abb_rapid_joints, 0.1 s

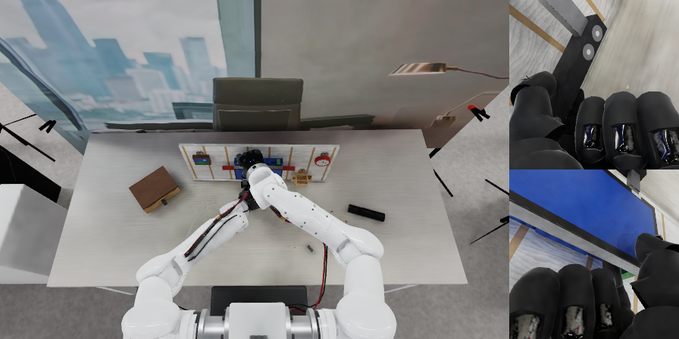R joints -46 -71 31 -94 -63 25 45, 539 36 228, 8 34 -94, -100 4 -7, 26, tips -19 -130 192, -9 -163 193, -19 -118 105, -9 -115 98, 5 -116 88. L joints -119 72 151 -73 -90 7 47, 547 -5 54, 86 -50 5, 5 -1 -100, 20, tips -17 139 199, -9 161 189, -13 122 113, 1 121 103, 13 122 91. Camera 22 -5 1233, 45 1 -89, -2 -100 -2
T_ROB_R: MoveAbsJ [-45.9,-71.2,31.3,-94.1,-63.0,24.9,45.3], vmax, fine, tool0;
T_ROB_R: g_MoveTo 26.0;
T_ROB_R: Set_thumb [-18.6,-130.1,192.5];
T_ROB_R: Set_index [-9.3,-162.9,192.7];
T_ROB_R: Set_middle [-19.1,-117.5,104.6];
T_ROB_R: Set_ring [-8.5,-115.4,98.4];
T_ROB_R: Set_little [4.7,-116.2,88.0];
T_ROB_L: MoveAbsJ [-119.2,72.0,150.8,-73.4,-89.8,6.8,47.1], vmax, fine, tool0;
T_ROB_L: g_MoveTo 20.1;
T_ROB_L: Set_thumb [-16.8,139.3,198.8];
T_ROB_L: Set_index [-9.5,161.0,188.7];
T_ROB_L: Set_middle [-12.9,121.8,113.3];
T_ROB_L: Set_ring [1.4,121.0,102.8];
T_ROB_L: Set_little [13.3,122.0,90.5];

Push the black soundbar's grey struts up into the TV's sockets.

T_ROB_R: MoveAbsJ [-46.1,-71.2,31.3,-94.2,-63.1,25.0,45.2], vmax, fine, tool0;
T_ROB_R: g_MoveTo 0.0;
T_ROB_R: Set_thumb [-12.1,-137.4,188.5];
T_ROB_R: Set_index [-4.9,-153.9,187.0];
T_ROB_L: g_MoveTo 0.0;
T_ROB_L: Set_thumb [-16.9,139.2,198.9];
T_ROB_L: Set_index [-9.6,161.2,188.9];
T_ROB_L: Set_ring [1.2,121.0,102.6];
T_ROB_L: Set_little [13.2,122.0,90.4];
